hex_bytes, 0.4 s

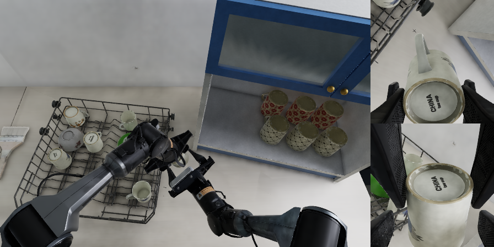R 15 704 289, -50 26 83, 74 -36 56, 83. L -1 671 292, 26 94 24, 75 -35 57, 54. Camera 871, 4 85 52, 100 -4 0

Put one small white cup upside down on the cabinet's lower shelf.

7FF7F98528008008002CC800800800800800800973
